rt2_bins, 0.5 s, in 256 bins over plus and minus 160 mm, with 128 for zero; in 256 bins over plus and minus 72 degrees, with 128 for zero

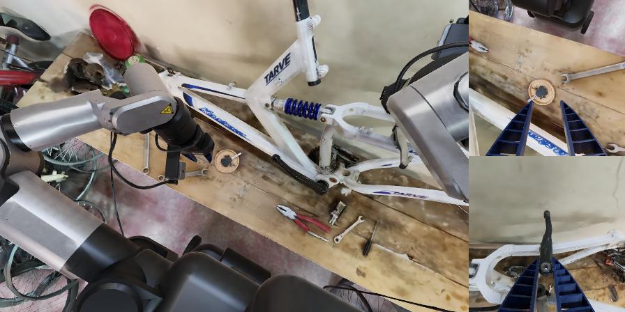R 510 -106 415, 61 -25 -75, -1 -95 31, 18. L 284 272 160, -4 -29 -96, -34 91 -26, 41. Camera 148 96 809, 27 14 -95, 46 -89 0

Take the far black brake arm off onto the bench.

0 51 106 166 153 99 172 255 128 128 128 128 128 128 156
